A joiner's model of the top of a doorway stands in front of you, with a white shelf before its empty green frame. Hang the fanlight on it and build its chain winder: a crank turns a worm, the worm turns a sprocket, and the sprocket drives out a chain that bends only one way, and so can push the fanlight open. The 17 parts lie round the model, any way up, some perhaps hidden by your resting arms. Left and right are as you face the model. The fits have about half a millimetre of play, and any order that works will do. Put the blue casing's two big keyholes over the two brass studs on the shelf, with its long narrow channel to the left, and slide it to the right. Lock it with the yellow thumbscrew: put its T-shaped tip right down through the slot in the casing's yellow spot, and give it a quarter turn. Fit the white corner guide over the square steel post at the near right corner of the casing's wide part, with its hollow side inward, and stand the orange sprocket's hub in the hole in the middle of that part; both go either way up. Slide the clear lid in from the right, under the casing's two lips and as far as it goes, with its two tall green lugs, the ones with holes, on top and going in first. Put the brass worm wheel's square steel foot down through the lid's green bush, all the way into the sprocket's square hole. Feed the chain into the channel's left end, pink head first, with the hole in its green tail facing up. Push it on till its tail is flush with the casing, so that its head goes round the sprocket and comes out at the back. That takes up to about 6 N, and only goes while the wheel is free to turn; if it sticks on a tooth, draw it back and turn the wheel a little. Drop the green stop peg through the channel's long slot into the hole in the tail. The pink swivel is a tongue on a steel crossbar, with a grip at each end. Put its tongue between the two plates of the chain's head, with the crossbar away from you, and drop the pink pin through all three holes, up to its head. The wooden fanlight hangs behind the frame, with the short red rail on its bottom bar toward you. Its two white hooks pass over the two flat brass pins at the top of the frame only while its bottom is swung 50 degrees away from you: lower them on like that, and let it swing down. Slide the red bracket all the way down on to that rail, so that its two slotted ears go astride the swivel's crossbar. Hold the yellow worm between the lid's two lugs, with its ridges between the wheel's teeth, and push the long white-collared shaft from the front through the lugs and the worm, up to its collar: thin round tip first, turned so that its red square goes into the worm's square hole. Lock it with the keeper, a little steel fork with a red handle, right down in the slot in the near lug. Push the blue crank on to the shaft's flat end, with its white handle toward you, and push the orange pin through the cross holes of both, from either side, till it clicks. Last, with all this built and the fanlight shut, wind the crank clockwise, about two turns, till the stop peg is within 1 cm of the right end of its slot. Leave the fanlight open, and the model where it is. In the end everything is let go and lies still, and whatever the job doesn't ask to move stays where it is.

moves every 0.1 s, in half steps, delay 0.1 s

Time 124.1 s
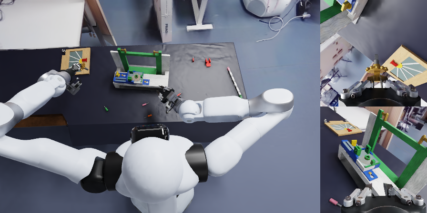C570 R490751371451555567565471571025e614679317 L380735402500565576424549458013e377625280

L581494495503516512490
L551496497501510508490
L549498496503510508490
L558500497505510511490
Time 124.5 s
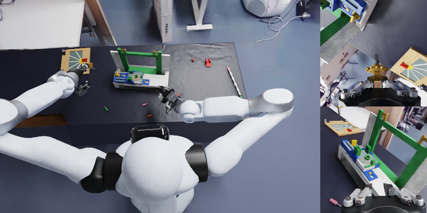C570 R490751371451555567565471571025e614679317 L392734402502563578418545465013e380622282

L581502493503514512490
L551504495501510508490
L549504496503510508490e507500513
L560504498505512513490e514498521
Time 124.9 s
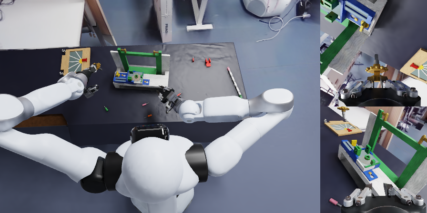C570 R490751371451555567565471571025e614679317 L403734402503561579412540473013e384620286

L583506494505516513490
L551504495501510506490
L547508494501510508490
L558506497505512513490
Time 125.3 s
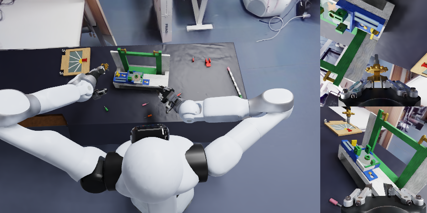C570 R490751371451555567565471571025e614679317 L414734401505559581408534481013e387619290

L581510493505516514490
L551508495503510508490
L551510495503510508490e508510523
L558512497505512513490e515512532
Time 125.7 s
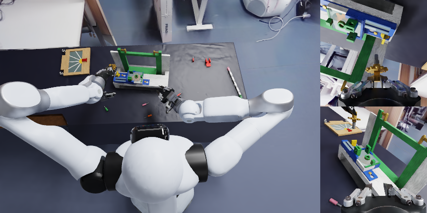C570 R490751371451555567565471571025e614679317 L426735400507556582404527489013e393618296

L579514493505516514490
L549510494503510508490
L549512494505510509490e513514529
L558514497507512515490e522518540
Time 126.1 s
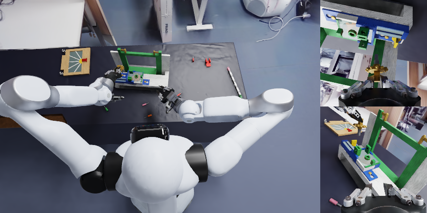C570 R490751371451555567565471571025e614679317 L438737400508553584402518498013e399620304

L581522493506518517490
L551512495505512511490
L541518494503510510490e508522527
L542516498505510513490e505528531
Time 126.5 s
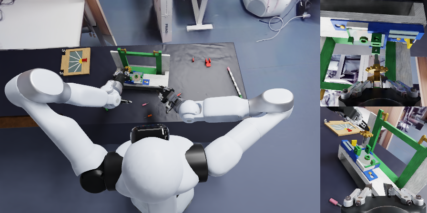C570 R490751371451555567565471571025e614679317 L449740399511551585401507508013e405623311

L549518496505510509490
L540512500505508509490
L528512501503506508490e498524520
L516512501504504504490e473534512
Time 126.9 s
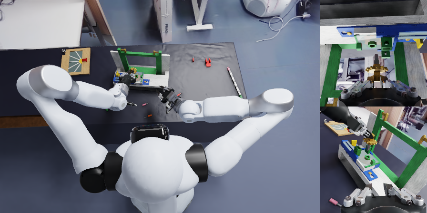C570 R490751371451555567565471571025e614679317 L456743398513549586401501514013e408626316

L506518501
L504518500
L504514502502502502490e471532505
L504514502e462538502
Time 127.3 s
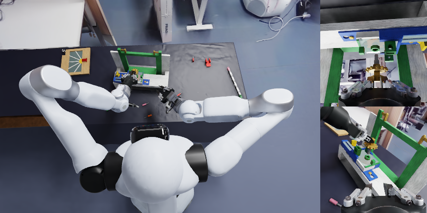C570 R490751371451555567565471571025e614679317 L458746398513549586401500515013e405631318

L502516500
L504512500
L502504502e478520498
Le478516496
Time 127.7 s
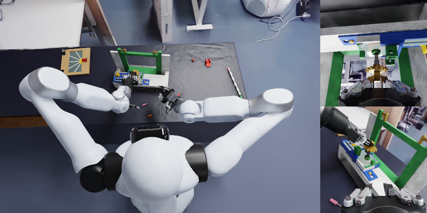C570 R490751371451555567565471571025e614679317 L459749398513549586401499516013e400636319

hold
hold
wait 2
L500500500498500500490
L498500500496500498490
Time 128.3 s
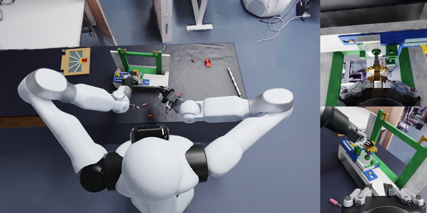C570 R490751371451555567565471571025e614679317 L459749398513549586401499516013e397639318

L498502502e457528486
L498504504e453540488
L500512498
L502512498
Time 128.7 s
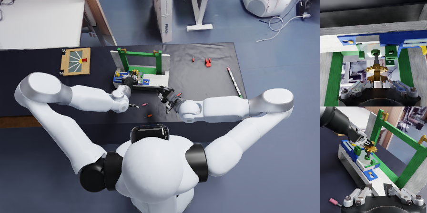C570 R490751371451555567565471571025e614679317 L458750399513549586401500515013e391644317

L500512498e470534493
L500512500e463542491
L500512500
L500508500
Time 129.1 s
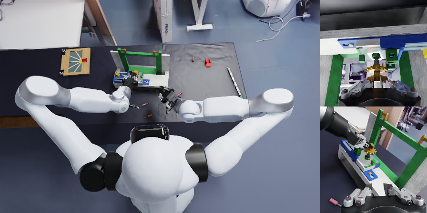C570 R490751371451555567565471571025e614679317 L458752399514549586401500515013e387649316

L500508498e479526492
L500508498e473534489
L500510498
L500508500
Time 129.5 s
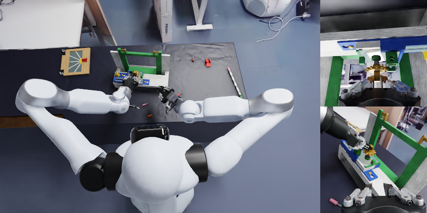C570 R490751371451555567565471571025e614679317 L458753398513549586401500515013e384653316

L500510500
L500514500e482530494
L500516500e479536492
L498514500
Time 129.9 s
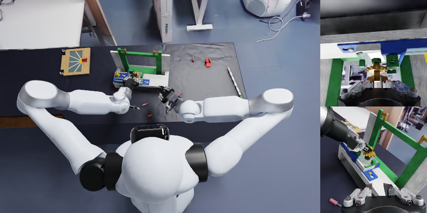C570 R490751371451555567565471571025e614679317 L459755398514549586401500516013e383656315

L500508500
L500504500
L500504500
L500504500
L500504500
L500504500
L500504500
L500504500
R528508501500504502500 L500504500498500500514
R558514503498510504500 L500504500498500500511
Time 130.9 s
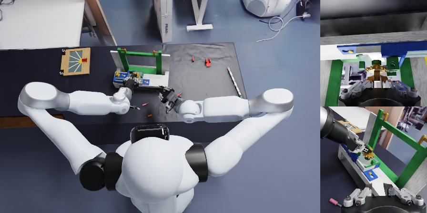C570 R491751371451554568565471570025e615679316 L458756399514549586401501515013e382659315

R576524503496512504500 L500504498498500500508
R546514500498506502500 L500504496e485518491
R548516500498508502500 L500504496e483520488
R558516501500508504500
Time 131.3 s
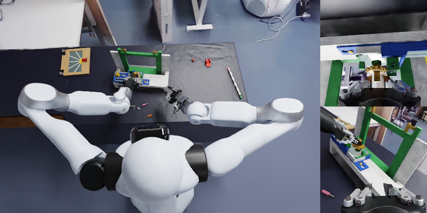C570 R502754372454554570569473567025e622679305 L458756399514550586401501515022e381660315

R574524501498510504500e536510417
R548516500498508502500e523510446
R550514505498508502500 L499496494
R562514506498508502500 L497492488e482512482
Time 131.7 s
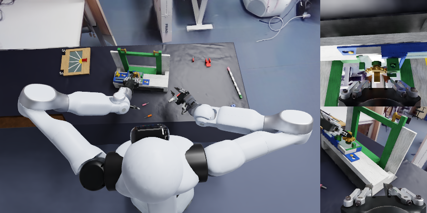C570 R513757372456554572573476564025e627680293 L458756398514550586401501515022e380661314

R580522507498510502500 L497488484e480510480
R550514505500506502500 L499494488
R552518503500508502500 L498490482
R562518504500508502500 L494482475
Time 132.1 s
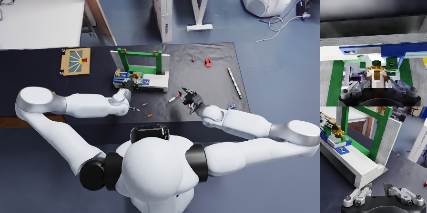C570 R525759373458553574577478560025e630679280 L458754395514550586401501515022e377661311

R580526503498510502500 L495480469
R550514505498506502500 L496488480
R552516503498506502500 L499496492
R562516504500506502500
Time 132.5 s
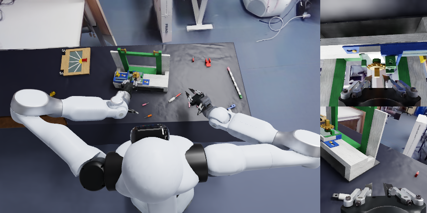C570 R535762373460553574579480557025e632678271 L457752391514550586401501515022e375660309

R582524506498510502500 Le493512493
R552516503498506500500 Le491512493
R552516505500506500500
R562518504500506502500
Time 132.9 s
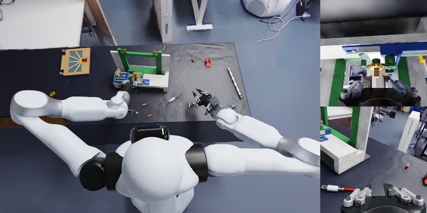C570 R546765374462553576582481554025e632677264 L457752391514550586401501515022e374661308

R582524504498510502500
R554516503500508502500e499486486
R552516503500506502500e499484492
R562518502498506502500
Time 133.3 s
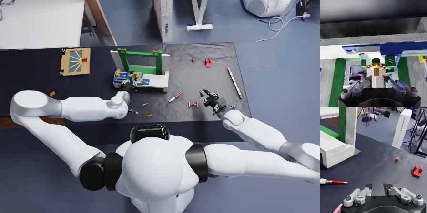C570 R557768374464553577585483551025e632676259 L457752391514550586401501515022e374662308

R582522506498510500500
R554514503500506500500
R552514501500506502505
R564518502500508502505
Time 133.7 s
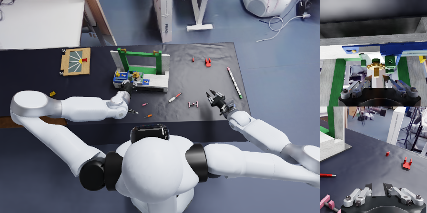C570 R568771375466552578587485548026e632674256 L457752391514550586401501515022e374662308

R582524504498510502500
R554516501
R556516501500506500500
R564518502500506502500
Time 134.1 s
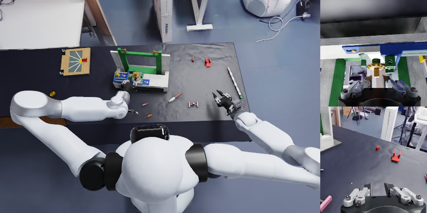C570 R579774375469552579589487544030e631673255 L457752391514550586401501515022e374662308

R582524502498510502500
R556514501500508500500e499490508
R552516499500506502500e501490512
R560518502500506504500
